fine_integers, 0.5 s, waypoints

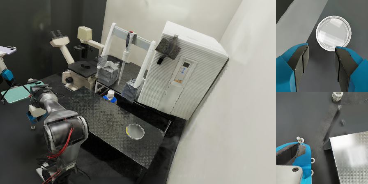R 155 26 91, 21 44 -87, 95 -31 8, 5. L 250 382 97, 27 13 -95, 39 -92 -1, 44. Camera -242 -525 782, 82 19 -54, 38 -88 27
15451,2567,9063,-22772,-16920,-6521,511,25006,38245,9697,-29776,-5960,-4546,4440

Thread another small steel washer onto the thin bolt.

15448,596,7446,-20318,-22061,-5136,534,25010,38258,9704,-29727,-6040,-4572,4356
